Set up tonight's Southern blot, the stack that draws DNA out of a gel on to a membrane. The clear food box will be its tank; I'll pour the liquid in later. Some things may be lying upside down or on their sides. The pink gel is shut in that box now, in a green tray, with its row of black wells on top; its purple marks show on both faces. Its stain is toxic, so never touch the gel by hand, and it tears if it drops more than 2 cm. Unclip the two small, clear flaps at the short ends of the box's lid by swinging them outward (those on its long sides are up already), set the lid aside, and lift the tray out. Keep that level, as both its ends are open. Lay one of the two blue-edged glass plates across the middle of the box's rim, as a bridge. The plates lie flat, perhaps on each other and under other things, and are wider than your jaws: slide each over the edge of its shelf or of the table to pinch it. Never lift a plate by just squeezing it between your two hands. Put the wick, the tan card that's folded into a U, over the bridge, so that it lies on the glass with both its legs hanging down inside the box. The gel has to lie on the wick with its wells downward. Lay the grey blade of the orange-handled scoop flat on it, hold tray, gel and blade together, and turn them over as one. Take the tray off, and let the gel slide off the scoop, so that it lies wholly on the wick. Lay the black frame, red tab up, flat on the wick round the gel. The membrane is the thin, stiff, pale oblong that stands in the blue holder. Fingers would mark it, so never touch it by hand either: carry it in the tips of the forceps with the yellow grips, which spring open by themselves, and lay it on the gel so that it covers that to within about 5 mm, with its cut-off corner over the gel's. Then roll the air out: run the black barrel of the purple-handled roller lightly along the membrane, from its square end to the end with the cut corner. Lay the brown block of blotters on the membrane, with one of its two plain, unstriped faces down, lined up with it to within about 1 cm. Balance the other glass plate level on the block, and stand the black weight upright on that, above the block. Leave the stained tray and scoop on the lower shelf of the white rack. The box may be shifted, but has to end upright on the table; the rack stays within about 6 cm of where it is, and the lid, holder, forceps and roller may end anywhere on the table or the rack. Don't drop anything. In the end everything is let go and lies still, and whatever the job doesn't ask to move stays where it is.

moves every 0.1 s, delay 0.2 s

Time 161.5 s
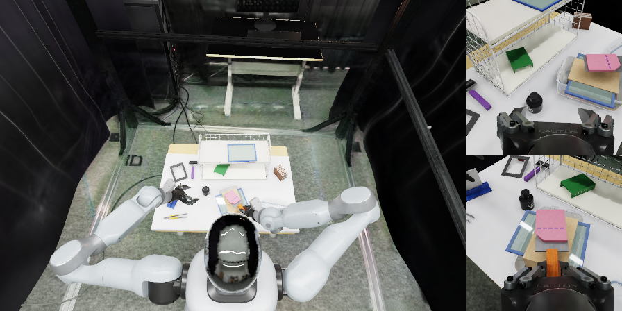C556 R513824387464579549581500559018e616714343 L455814403554572543563499422083e366738298

R499506496500503500490e499510502
R501506498500504500490 Le499494502
R500506495500504500490 Le499493502
R500505496500504500490 L498502499
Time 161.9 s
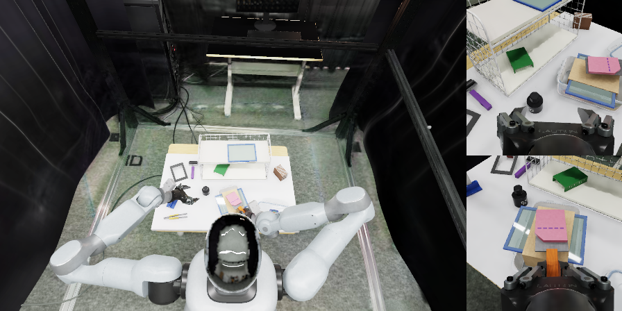C556 R514827386468579551585500553018e614718345 L455814403554572543563499422083e366738298

R499506495499504500490
R500506497500504500490
R499504498
R499502498
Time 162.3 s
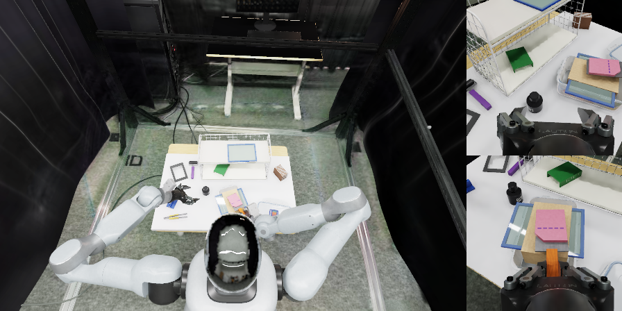C556 R514829384471580553588500547018e613721347 L455814403554572543563499422083e365737298

hold
hold
hold
R497500498497504499490
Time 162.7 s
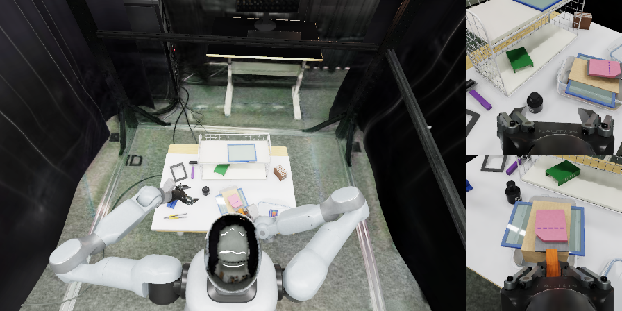C556 R514830384472580554589500546018e612722347 L455814403554572543563499422083e365737298

R494501496495507498490
R489499497495508498490
R491500497495509498490
R492497499495505498490
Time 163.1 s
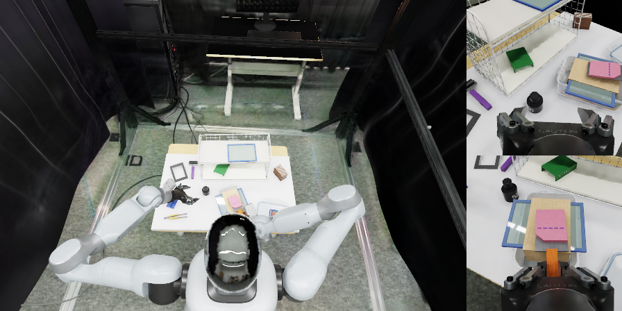C556 R513830382477583551592500540018e609723350 L455814403554572543563499422083e365737298

R496495501494502498490
R499492504494501497490
R499492504494500497490
R499492504494500497490
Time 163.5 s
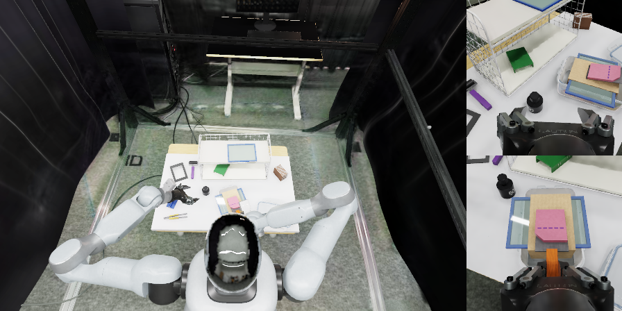C556 R510829381483588545594501534018e604723353 L455814403554572543563499422083e365737298

R499492504494500498490
R500495504496500499490
R500497503
R500499502
